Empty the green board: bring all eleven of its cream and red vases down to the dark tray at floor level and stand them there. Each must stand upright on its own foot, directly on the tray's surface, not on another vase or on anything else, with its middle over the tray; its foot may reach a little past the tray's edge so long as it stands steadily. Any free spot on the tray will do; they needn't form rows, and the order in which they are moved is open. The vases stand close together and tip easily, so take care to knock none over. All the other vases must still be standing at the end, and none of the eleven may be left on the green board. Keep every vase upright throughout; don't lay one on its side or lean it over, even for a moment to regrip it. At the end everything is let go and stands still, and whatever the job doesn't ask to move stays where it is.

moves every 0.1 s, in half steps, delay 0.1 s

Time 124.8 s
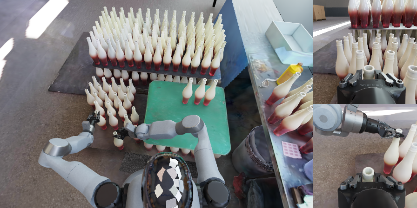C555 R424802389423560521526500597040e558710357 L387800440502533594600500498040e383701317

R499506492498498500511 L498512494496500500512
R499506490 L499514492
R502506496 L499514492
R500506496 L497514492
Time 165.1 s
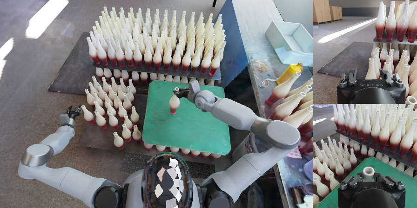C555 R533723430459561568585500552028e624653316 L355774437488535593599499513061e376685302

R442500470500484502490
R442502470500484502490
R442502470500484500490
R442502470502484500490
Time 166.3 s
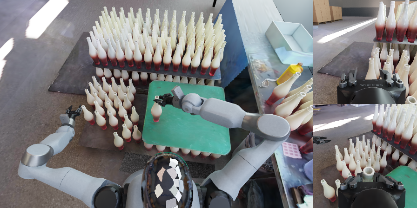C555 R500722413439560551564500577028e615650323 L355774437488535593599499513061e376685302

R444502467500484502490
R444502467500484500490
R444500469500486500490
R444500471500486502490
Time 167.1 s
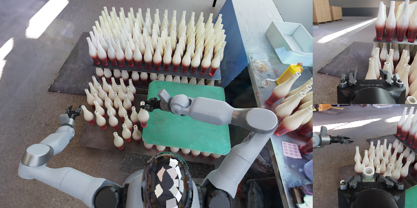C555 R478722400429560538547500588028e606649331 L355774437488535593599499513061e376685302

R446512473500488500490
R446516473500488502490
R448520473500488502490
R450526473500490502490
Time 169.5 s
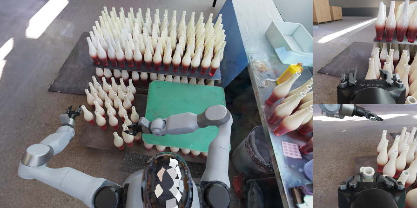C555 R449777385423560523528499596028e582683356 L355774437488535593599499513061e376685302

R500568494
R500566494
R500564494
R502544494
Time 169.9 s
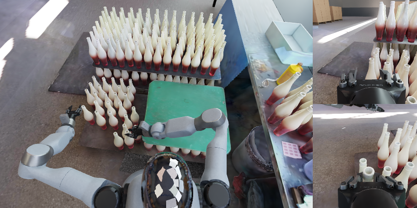C555 R449789385423560523528499596028e580693356 L355774437488535593599499513061e376685302

R499536492
R498532494
R499534492
R499524492
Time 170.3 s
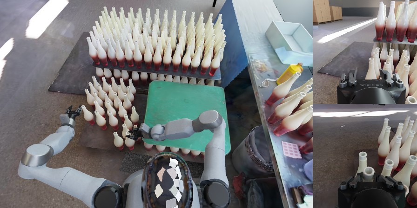C555 R449796385423560523528499596028e578697357 L355774437488535593599499513061e376685302

R497520492
R498518494
R499518492e488502503
R499516492e488498503
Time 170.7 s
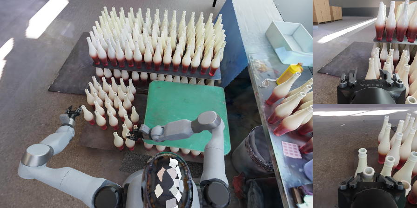C555 R449800385423560523528499596028e577699357 L355774437488535593599499513061e376685302

R500514494
R500508498
R500508494
R497510490
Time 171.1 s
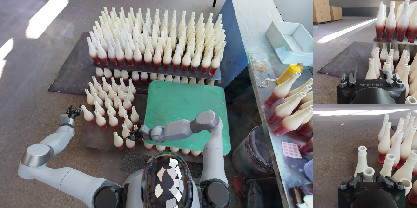C555 R449801386423560523528499596028e576699357 L355774437488535593599499513061e376685302

R497512492
R497508492498498500534
R499506492498498500534
R500504494498500500530
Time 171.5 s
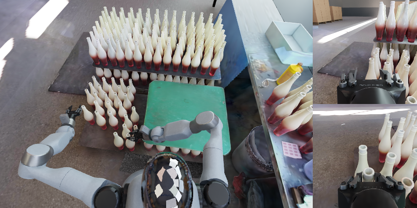C555 R449802385423560522528500596040e575700357 L355774437488535593599499513061e376685302

R502506494498500500511
R502506494
R503506492
R503506492
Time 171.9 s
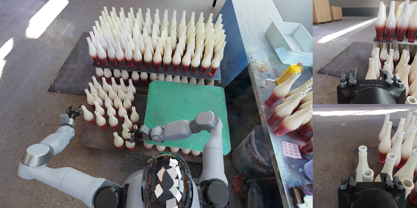C555 R448802385423560522528500596060e576699357 L355774437488535593599499513061e376685302

R501506492
R501508492
R503508492
R503508492
R501506492
R501508492
R503508492
R503508492
R501508490
R501508490
R501506492
R501506492
R503508492
R503508490
R511488489
R519468487
R531444484
R539432480
R543436479
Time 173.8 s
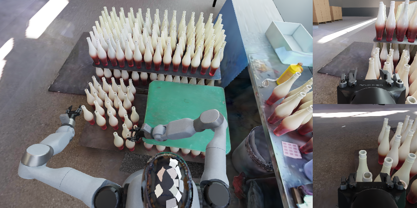C555 R452793384423560522528500596060e581693356 L355774437488535593599499513061e376685302

R541444479
R535464482
R527474482
R517492485
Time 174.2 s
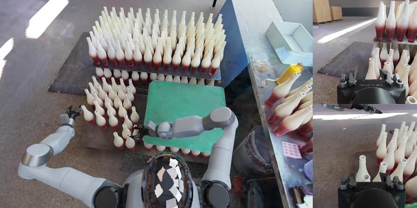C555 R459782383423559523528500596060e589685353 L355774437488535593599499513061e376685302

R509504487
R505510490
R505510490
R503510492
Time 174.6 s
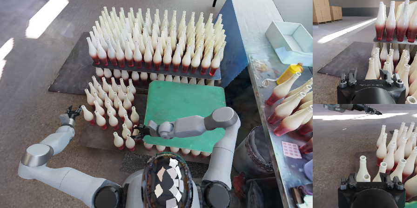C555 R460780382423559522528500596060e591683353 L355774437488535593599499513061e376685302

R503510492
R503508492
R503508492
R504508494
R504508494
R504508494
R504508494
R504508494
R504508494
R504508496
R502506498
R502504498
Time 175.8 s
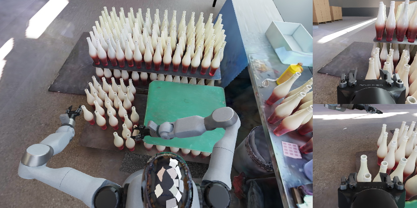C555 R460781381423560522528500596060e591683353 L355774437488535593599499513061e376685302

hold
hold
hold
hold
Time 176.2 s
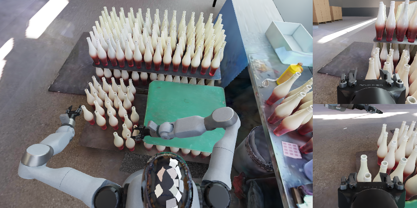C555 R461781381423560522528500596060e591683353 L355774437488535593599499513061e376685302

hold
hold
hold
hold
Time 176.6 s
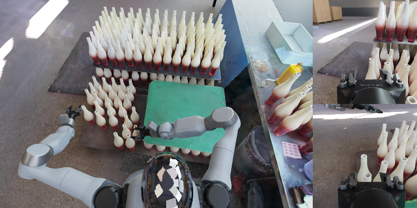C555 R461782381423560522528500596060e591684353 L355774437488535593599499513061e376685302

hold
hold
hold
hold
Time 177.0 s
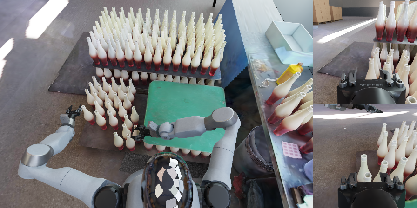C555 R461782381423560522528501596060e591684353 L355774437488535593599499513061e376685302

done
